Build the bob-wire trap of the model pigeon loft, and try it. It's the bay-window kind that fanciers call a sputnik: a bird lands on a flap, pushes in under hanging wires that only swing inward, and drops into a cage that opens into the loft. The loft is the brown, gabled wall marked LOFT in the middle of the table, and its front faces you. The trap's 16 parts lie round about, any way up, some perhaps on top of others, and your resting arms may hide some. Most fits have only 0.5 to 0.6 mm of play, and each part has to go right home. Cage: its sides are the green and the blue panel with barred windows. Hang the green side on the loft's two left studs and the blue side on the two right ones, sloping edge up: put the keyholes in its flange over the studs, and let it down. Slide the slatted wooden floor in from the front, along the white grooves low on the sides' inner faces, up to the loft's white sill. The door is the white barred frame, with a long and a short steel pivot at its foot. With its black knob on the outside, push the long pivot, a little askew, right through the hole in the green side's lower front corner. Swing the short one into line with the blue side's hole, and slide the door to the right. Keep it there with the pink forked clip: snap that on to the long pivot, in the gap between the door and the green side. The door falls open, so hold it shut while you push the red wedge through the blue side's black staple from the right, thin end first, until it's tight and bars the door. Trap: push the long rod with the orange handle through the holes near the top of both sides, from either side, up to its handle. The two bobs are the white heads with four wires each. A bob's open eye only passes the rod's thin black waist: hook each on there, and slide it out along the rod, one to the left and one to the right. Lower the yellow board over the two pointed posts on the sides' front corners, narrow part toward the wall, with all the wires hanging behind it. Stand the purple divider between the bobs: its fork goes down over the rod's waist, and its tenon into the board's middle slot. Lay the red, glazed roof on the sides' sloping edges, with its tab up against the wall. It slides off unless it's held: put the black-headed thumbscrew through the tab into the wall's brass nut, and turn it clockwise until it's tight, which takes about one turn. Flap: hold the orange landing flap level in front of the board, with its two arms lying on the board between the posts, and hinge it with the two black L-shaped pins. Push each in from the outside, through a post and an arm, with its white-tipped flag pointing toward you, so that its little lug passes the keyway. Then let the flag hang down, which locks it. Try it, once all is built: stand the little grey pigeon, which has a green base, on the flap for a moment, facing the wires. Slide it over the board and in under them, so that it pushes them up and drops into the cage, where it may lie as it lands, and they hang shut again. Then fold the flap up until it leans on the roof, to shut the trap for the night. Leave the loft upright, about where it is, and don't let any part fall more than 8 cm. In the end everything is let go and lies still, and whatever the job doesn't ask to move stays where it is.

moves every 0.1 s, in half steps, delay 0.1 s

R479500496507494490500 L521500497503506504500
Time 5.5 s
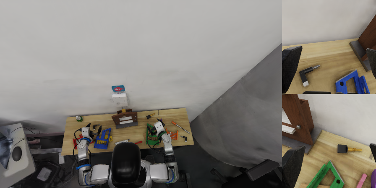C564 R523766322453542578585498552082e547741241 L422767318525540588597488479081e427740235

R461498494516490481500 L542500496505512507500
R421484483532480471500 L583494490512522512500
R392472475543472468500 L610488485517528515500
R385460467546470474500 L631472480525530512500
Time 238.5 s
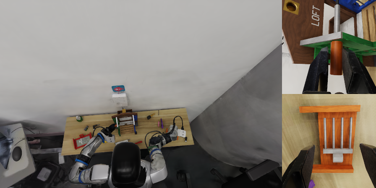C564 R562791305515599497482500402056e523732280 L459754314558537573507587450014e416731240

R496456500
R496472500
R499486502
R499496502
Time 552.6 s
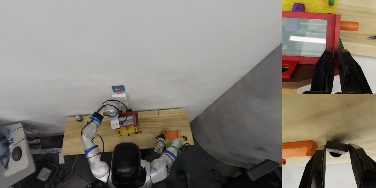C564 R544796305520580557406500534027e549721279 L461744319502600493401501484006e436694290

R499500502495498487500
R497500501494496481500
R500500500493496479500
R501500498491496478500e491504504
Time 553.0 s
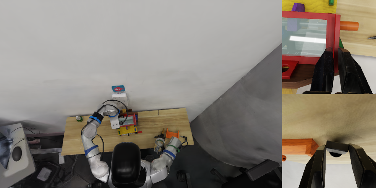C564 R544796305528579554406511532027e548721280 L461744319502600493401501484006e436694290

R501500498491496478500e496504500
R503500499491496478500
R498500504493496479500
R496500503495496487500
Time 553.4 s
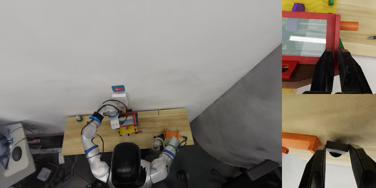C564 R544796305537578551408523530027e546722281 L461744319502600493401501484006e436694290

R497500501498496495500
R500500500499498497514
hold
hold
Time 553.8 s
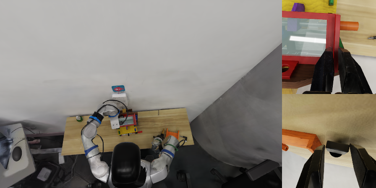C564 R544796305538577551408526529039e545722282 L461744319502600493401501484006e436694290

R498500504500498500492
R499500502500500500491
R499500502500500500494
hold
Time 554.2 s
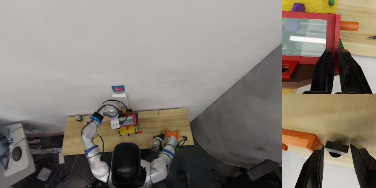C564 R544796305538577551408526529031e545722282 L461744319502600493401501484006e436694290

hold
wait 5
R500500500502500505500
R500502500503500508500
R501502498504502511500
